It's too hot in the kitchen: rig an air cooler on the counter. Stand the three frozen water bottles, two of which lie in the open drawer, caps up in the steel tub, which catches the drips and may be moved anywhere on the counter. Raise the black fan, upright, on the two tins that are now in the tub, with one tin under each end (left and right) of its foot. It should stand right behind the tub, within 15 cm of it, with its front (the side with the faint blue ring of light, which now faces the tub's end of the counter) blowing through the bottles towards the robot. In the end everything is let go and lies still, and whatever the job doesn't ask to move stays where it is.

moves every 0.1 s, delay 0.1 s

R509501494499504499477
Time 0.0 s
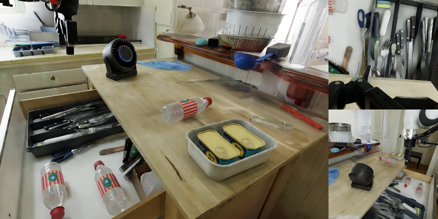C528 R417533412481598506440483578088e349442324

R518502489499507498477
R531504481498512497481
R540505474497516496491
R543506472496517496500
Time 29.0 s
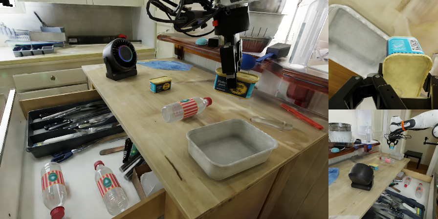C528 R543538365522597490544500590054e411473347

R482491533499483500490
R482492535499483500490
R481494537499483500490
R480495538499483500490
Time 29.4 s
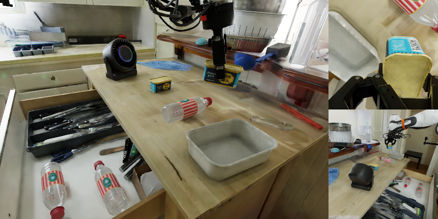C528 R538536377522597495526499596054e408469349

R480496539499483500490
R485496527499488499490
R486498527499488499490
R486500528499487499490
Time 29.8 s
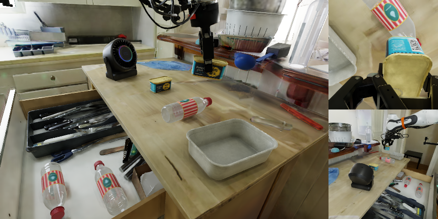C528 R532536390522598500510498599054e405467351

R484502532500485499490
R487501525500488499490
R486504526499487499490
R485506527499486498490
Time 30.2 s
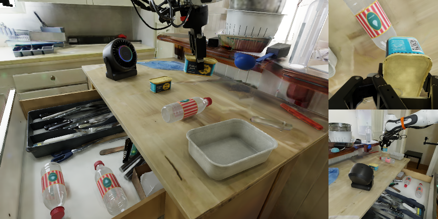C528 R527538401521598504495497600054e403466352

R484508529500484498490
R483513531500482497490
R482517530499481497490
R485516523499483497490
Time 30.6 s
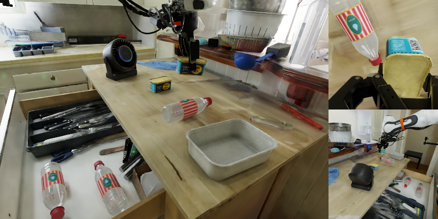C528 R522542412522597508478497597054e401465354

R486520520499482496490
R486524518500481495490
R489520513500484496490
R489525510500484496490
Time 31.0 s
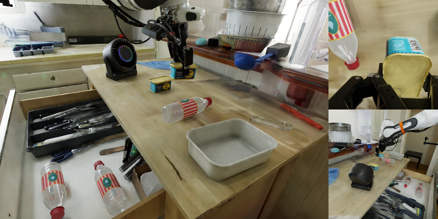C528 R517550420523597513459498591054e400465355

R490527509500484495490
R491527507501484495490
R494527503501488496490
R497524500501492498490
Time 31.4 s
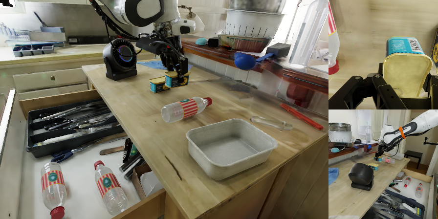C528 R512559425524596517443500582054e399465355

R501520497501495498490
R504516498501497499490
R506513499
R508511499
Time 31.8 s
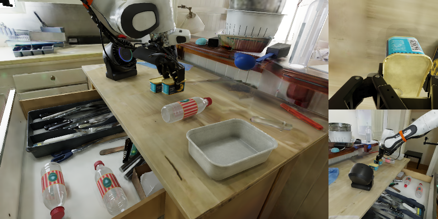C528 R510566425524595518438501578054e400465355

R509510499
R510510499
R510510499
R510510499
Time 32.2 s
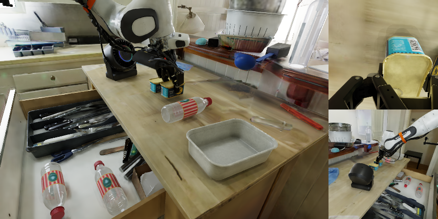C528 R509569425524595518437501578054e400466355

R510508499
R510505499
R510503499
R510501499
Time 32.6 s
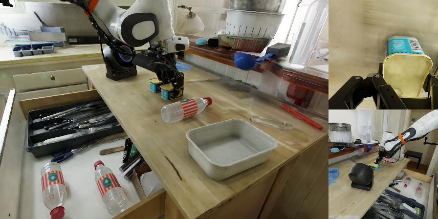C528 R509571425524595518437501578054e401466356

R510500499
R510500499
R510500499
R509500499
R508500500
R506500502
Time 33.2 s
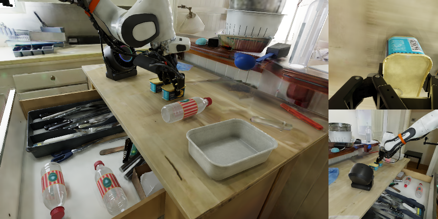C528 R511571425524595519438500578054e402467356

R504500503
R502500503
hold
hold
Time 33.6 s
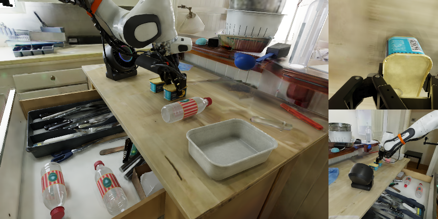C528 R512571425525595519438500579054e402468356

hold
R498500499
R498500499
R498500499
R498500499
R498500499
R498500499
R498500499
R498500499
R498500499500500500522
R499499498500500500522
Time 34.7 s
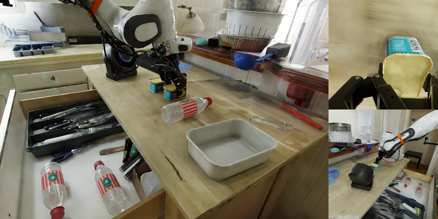C528 R512571426525595519438500578054e403468356

R499499498500500500522
R499499498500500500515
R499489498500500500505
R499478498
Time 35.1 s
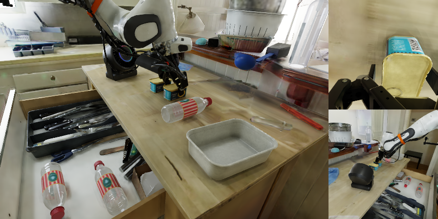C528 R512571426525595519438500578076e402467356

R499462497501504501500
R498451496502508502500
R498456493503515504500
R499466491504521505500
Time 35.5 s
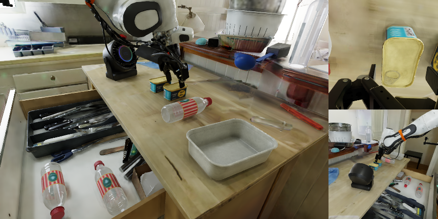C528 R512561426524595520440498580076e400465355

R499478488505525506500
R501487487506527506500
R502491485506528506500
R502492482506528505500
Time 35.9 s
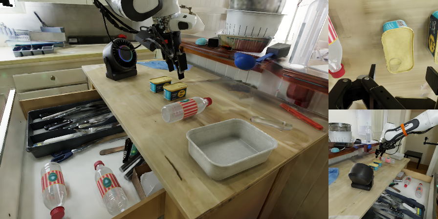C528 R512553423524595520459491591076e397462353

R502491478506529505464
R501490475506529505464
R500491468505529506468
R499491461505529506478
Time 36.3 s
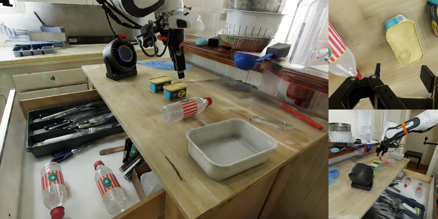C528 R515550418525595520485483597057e396461352

R499493454504528506488
R499495450503526506500
R497498456502522506500
R496500455502520505500
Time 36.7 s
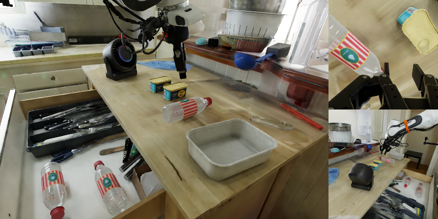C528 R517547406524595517511479597040e394459350

R496501453502520505500
R496502451502520505500
R496503447502520506500
R496504447502520506500
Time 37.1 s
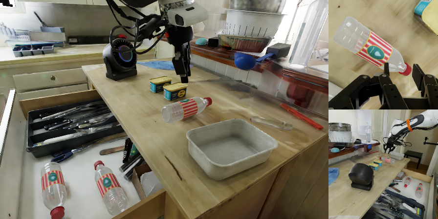C528 R518546394523596515529479593040e393457347

R495505446502520505500
R495504461501515504500
R494505461501515504500
R493505460502516504500
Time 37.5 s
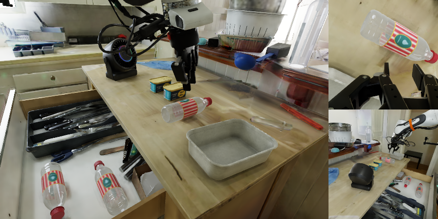C528 R519547379521597513544479587040e393456343

R494506453502518504500
R494506461501515503500
R494506459501515503500
R493506459502517503500
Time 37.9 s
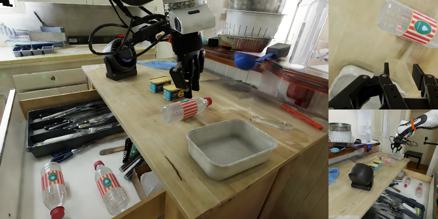C528 R519548368520597511556480580040e392455341

R493507454502519503500
R493506463502515503500
R493506461502515503500
R493506460503516503500
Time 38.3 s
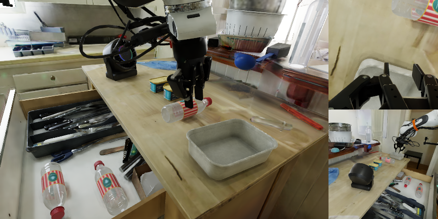C528 R519549356519598510567480572040e392454338

R494507455503518503500
R494506463502515502500
R493506465502514502500
R493506470502514502500
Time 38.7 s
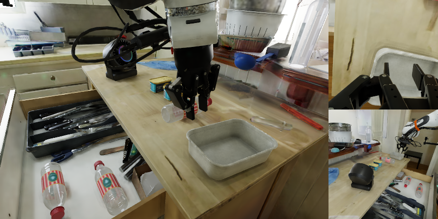C528 R519550345518598509576480562040e392454336

R493506472502513502500
R494506474501512502500
R494505477501511501500
R494505483501509501500
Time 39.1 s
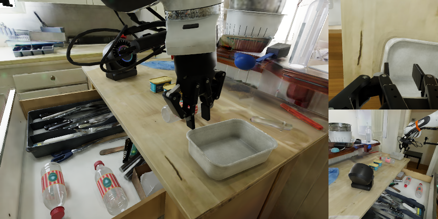C528 R519551337518598509582480554040e392454335

R495504486501508501500
R495504487501507501500
R495504487501507501500
R495505486501507501500
